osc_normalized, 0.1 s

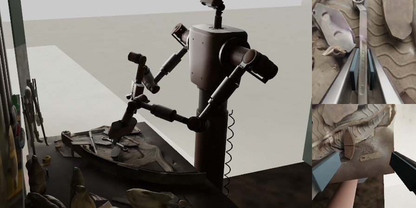R 395 -216 133, 21 -2 -98, -11 -99 0, 75. L 542 -55 24, 19 -49 -85, -94 -35 -1, 11. Camera 956 1670 880, -33 -88 -34, -94 35 0

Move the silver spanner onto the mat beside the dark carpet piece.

[0.000, 0.000, 0.000, 0.000, 0.000, 0.000, -0.93, -0.004, 0.010, 0.066, 0.004, 0.000, -0.004, 1.00]
